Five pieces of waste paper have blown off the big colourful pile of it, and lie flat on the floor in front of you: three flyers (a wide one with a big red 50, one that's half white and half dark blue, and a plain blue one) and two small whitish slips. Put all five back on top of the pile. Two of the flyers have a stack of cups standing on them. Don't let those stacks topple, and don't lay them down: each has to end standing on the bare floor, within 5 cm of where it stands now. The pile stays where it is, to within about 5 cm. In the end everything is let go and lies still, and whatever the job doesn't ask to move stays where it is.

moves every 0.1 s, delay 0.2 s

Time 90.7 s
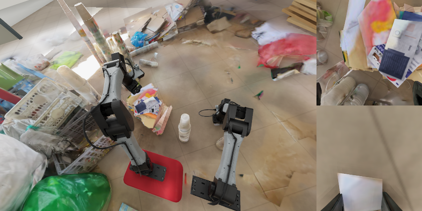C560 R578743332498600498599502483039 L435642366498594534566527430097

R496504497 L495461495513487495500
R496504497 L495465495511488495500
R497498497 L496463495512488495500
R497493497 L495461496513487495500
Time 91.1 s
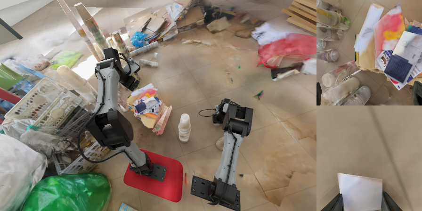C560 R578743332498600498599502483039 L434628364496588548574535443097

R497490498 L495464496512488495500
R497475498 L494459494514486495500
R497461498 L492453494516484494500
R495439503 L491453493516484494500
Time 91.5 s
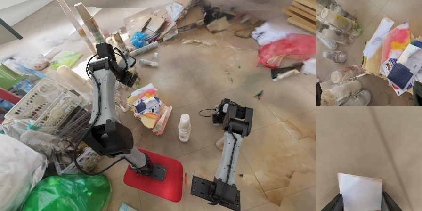C560 R578743332498600498599502483039 L434614362493580560582539458097

R496418514505499501490 L491455493515485494500
R500426524509500499490 L491470497510489496500
R497437527511499499490 L491479500507491498500
R490454517508499500490 L492484502506493499500
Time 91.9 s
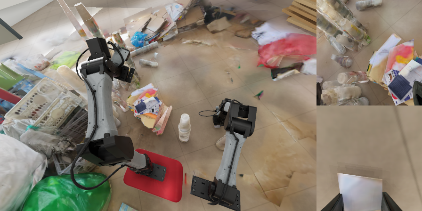C560 R576733327495600492599503483039 L434601360491570571589538474097

R486463510505499502490 L492483502505494500500
R486462513505499501490 L493484501505495501500
R489460516507500501490 L493484500505495501500
R492461517507500500490 L494485500504496501500
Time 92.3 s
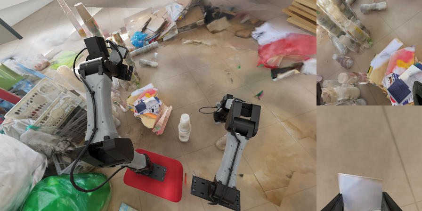C560 R574726329495600495599504484039 L434599360489568572591537479097

R492463516507501500490 L494487500504496501500
R491465514506501500490 L494488501503497501500
R490465513506501501490 L494489501503497502500
R490464514506501501490 L494489501503497502500
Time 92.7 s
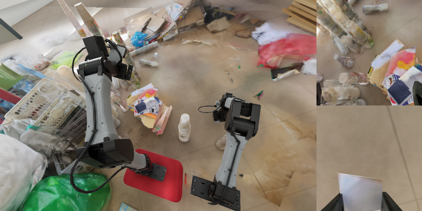C560 R573723330495600496599505486039 L434598360488567573591536481097

R492464514506501501490 L494489501503497502500
R493467513506501500490 L495490501503498501500
R495469513506501500490 L497493501
R495471512506501500490 L498497501
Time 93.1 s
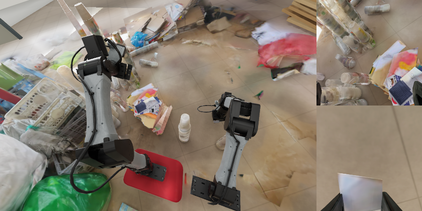C560 R571721330494600496599505486039 L433596360487566574591537483097

R496471513506501500490 L499499501
R496471513506501500490
R498473514506501500490
R499479510504501500490
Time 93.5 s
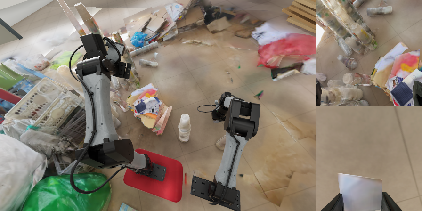C560 R570719330494600497599506486039 L432595360486565575591538484097

R500489504
R500498501
hold
hold
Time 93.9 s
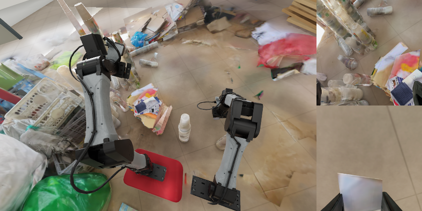C560 R570713334494600501599506485039 L432595360486565575591538485097

R493495501
R486489503501499500490
R474481505502498501490
R467474507503498502490
R464473507504498502490
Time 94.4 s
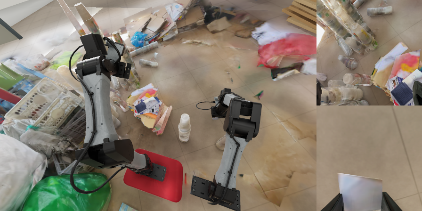C560 R567712334493600501599507486039 L432595360486565575591538485097

R465476506503499503490
R465479504502500503490
R466482503502500503490
R465482502502500503490
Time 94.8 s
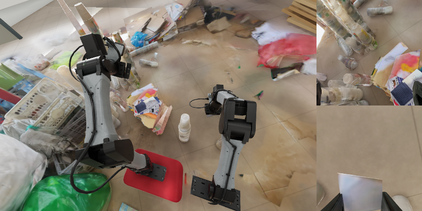C560 R555703337491600504599509490039 L432595360486565575591538485097

R464482503502500502490
R464482503502500502490
R464483503502500502490
R464483502502500503490
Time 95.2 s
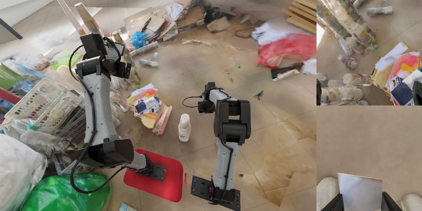C560 R544698338489599506599511492039 L432595360486565575591538485097

R464484502502500503490
R464484502502500503490
R463484503502500502490
R463483504503500502490
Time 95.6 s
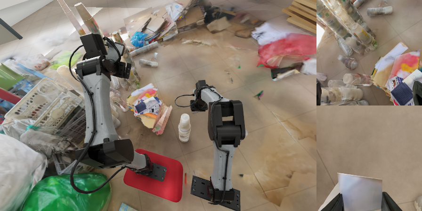C560 R531692340487599509599514495039 L432595360486565575591538485097

R463482507504500502490
R464479510505500502490
R464478512506500503490
R463477513507500503490
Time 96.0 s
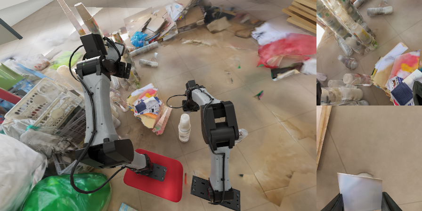C560 R516688339484598509599516498039 L432595360486565575591538485097

R462476513507500503490
R461476513507500503490
R461477513507500503490
R462478512506500503490
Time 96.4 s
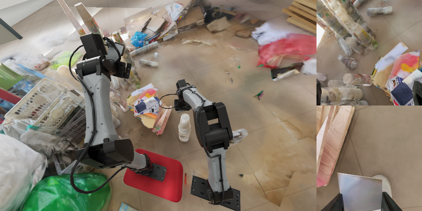C560 R505684340482598512598518500039 L432595360486565575591538485097

R462479512506500503490
R461481512506500503490
R461485511506500502490
R461490510505500502490
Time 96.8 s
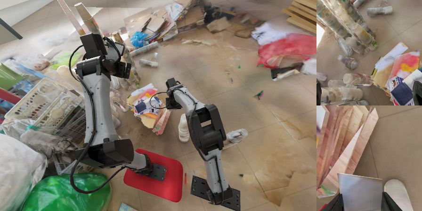C560 R492678342479596516598521504039 L432595360486565575591538485097

R462495509505500501490
R463501509504501501490
R464507508503501500490
R464512509503501499490
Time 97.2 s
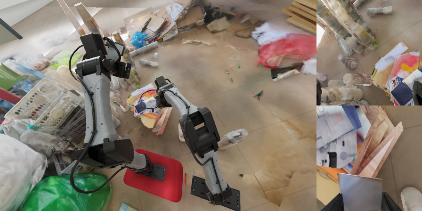C560 R475669344473593524596526509039 L432595360486565575591538485097

R465514510503501499490
R467515510504501498490
R468515511504501498490
R468519511505501498490
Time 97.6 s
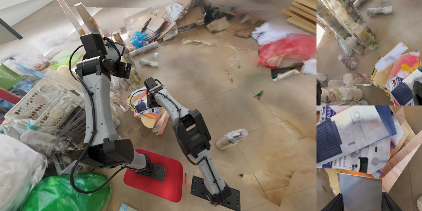C560 R461667344469591527595529512039 L432595360486565575591538485097

R467522511505501498490
R470532511505501496490
R472539511505501496490
R482548510504501495490
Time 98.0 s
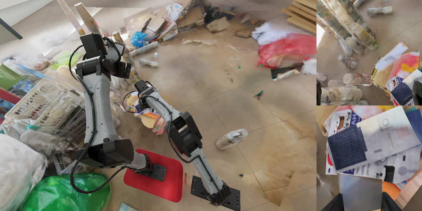C560 R448668345467589530594530516039 L432595360486565575591538485097

R491554509502502494490
R500549509501502494490
R504544508501503495490
R505532507501502496490
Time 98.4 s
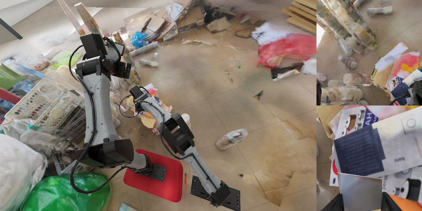C560 R441676346467588533594529519039 L432595360486565575591538485097

R507527504500502495490
R508528501499502495523
R508527501499502495523
R508527501499502495515
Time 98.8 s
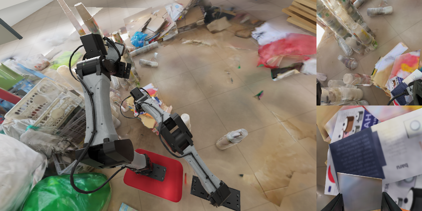C560 R440680347467588535594529518042 L432595360486565575591538485097

R508526501499502494500
R509516498498501495500
R508501496498501496500
R510472493500501498500
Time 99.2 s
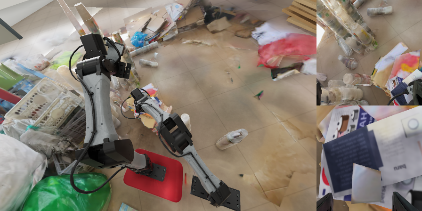C560 R440683348468588535595527518060 L432595360486565575591538485097

R512448493502502499500
R520428490504504500524
R512427499507503503525
R517422498508505503512
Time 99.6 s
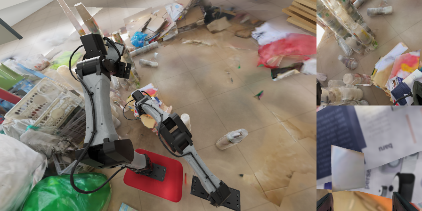C560 R446686342476593529597520515066 L432595360486565575591538485097

R524435493505505501512
R532443489503506500512
R529450495505505501507
R526456499505505501500
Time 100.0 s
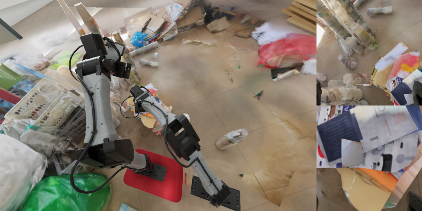C560 R450669339478592532597519512093 L432595360486565575591538485097

R517467501504503501500
R510475501504502501500
R506478502503501502500
R506477502504501502500
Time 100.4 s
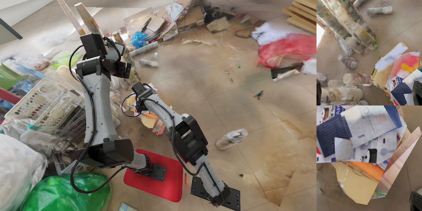C560 R456662337480592533598518509097 L432595360486565575591538485097

R504475503504501503500
R504475503504501503500
R504477504504501502500
R503485503503501501500
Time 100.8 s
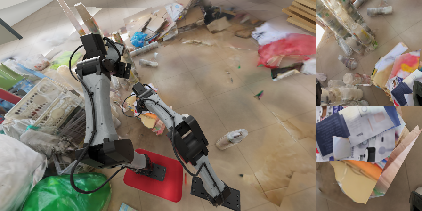C560 R457662337480592533598518509097 L432595360486565575591538485097

R501494502
hold
hold
hold
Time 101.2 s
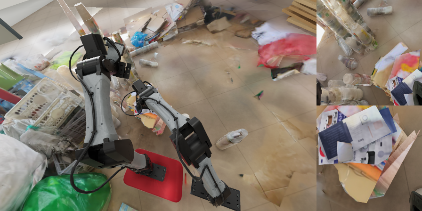C560 R458657338479591537598519509097 L432595360486565575591538485097

hold
hold
hold
hold
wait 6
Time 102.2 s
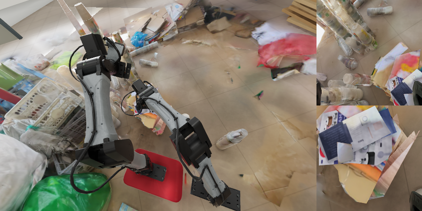C560 R458656338479591537598519509097 L432595360486565575591538485097

done
